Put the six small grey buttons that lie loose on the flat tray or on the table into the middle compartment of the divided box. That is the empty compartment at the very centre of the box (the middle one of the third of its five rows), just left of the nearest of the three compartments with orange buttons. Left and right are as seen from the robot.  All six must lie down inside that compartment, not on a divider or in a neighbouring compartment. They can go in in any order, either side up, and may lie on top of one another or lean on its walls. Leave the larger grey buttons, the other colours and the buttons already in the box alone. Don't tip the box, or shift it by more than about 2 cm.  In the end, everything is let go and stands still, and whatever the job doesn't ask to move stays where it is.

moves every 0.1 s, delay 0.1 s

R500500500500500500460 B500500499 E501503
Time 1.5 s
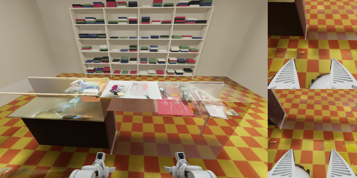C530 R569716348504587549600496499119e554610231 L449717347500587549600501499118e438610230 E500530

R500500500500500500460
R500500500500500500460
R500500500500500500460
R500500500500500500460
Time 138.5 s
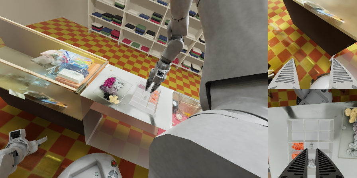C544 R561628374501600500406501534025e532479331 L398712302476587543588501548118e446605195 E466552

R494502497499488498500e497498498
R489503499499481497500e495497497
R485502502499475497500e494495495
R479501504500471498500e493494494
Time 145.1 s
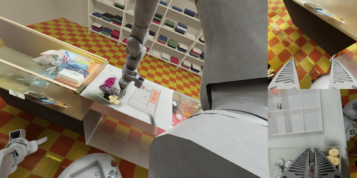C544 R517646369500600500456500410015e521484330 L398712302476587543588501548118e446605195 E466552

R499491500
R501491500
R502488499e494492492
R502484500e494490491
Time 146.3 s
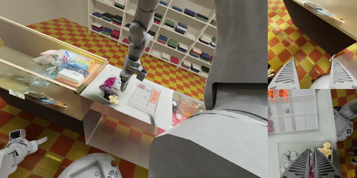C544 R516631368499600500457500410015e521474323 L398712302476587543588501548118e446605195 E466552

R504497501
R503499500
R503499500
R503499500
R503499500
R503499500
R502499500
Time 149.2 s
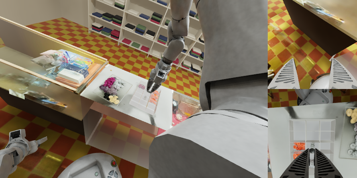C544 R561628374500600500406500534015e532479331 L398712302476587543588501548118e446605195 E466552

R499502501
R499502501
R499502501
R500502500
R500502500
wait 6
R499511502e499507505
R498530503e500519512
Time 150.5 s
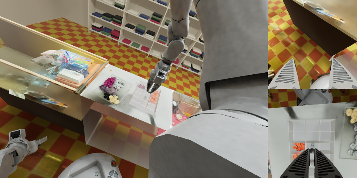C544 R561630374500600501406499535015e532481333 L398712302476587543588501548118e446605195 E466552

R497535502e501523514
R499521499e500514508
R500507499
R498502500
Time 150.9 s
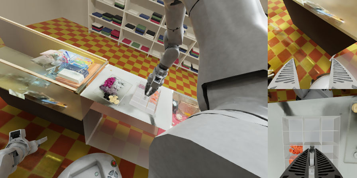C544 R561638374500600500406500535015e532486336 L398712302476587543588501548118e446605195 E466552

R498501501
R498501501
R498501500
R498501500
R498501500
R498501500
R498501500
R498501500
R498501500
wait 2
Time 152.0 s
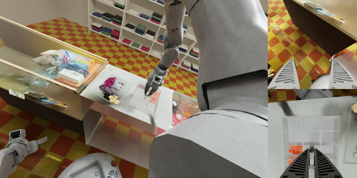C544 R561638374500600500406499535015e532486336 L398712302476587543588501548118e446605195 E466552

hold
R500501500500499499514
R500501500500499499510
R499501500500500500505
hold
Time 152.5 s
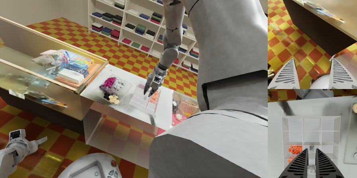C544 R561638374500600501406500534025e531486335 L398712302476587543588501548118e446605195 E466552

hold
hold
R499479502e501487493
R499438502e502462477
R502425501e503454470
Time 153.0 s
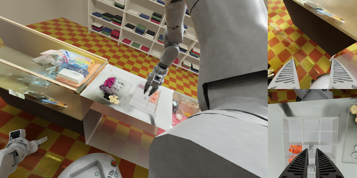C544 R561629374500600500406500534025e532482333 L398712302476587543588501548118e446605195 E466552

R499456502e502473481
R499486501
R502496499
R503497499
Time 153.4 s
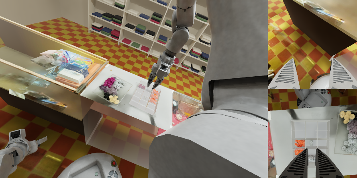C544 R560618374500600501406499534025e532474327 L398712302476587543588501548118e446605195 E466552

R503498499
R503498499
R503498499
R503498499
R503498499
R501498499
hold
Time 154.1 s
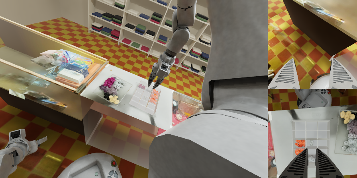C544 R560618374500600501406500535025e532473327 L398712302476587543588501548118e446605195 E466552

hold
hold
hold
hold
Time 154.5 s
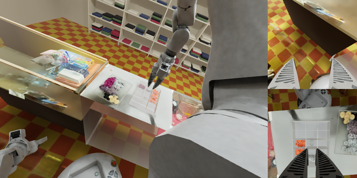C544 R560618374500600501406500535025e532473327 L398712302476587543588501548118e446605195 E466552

hold
hold
hold
hold
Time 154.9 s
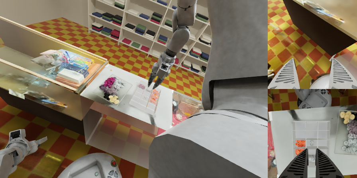C544 R560617374500600501406500535025e532473327 L398712302476587543588501548118e446605195 E466552

hold
hold
hold
hold
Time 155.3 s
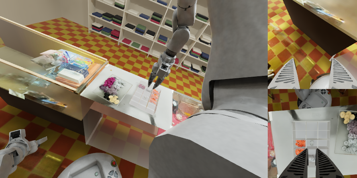C544 R560617374500600501406500535025e532473327 L398712302476587543588501548118e446605195 E466552

done
